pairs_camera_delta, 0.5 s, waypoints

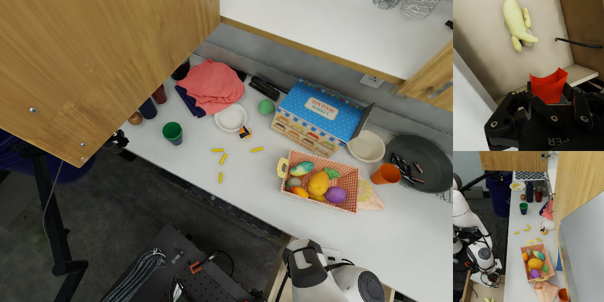R 269 447 758, -11 46 88, -77 52 -36, 63. Camera 1053, 0 -40 -92

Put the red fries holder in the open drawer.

position x=+10 y=+38 z=+68 rotation rx=+0.5 ry=-2.3 rz=-8.0 grip=-13
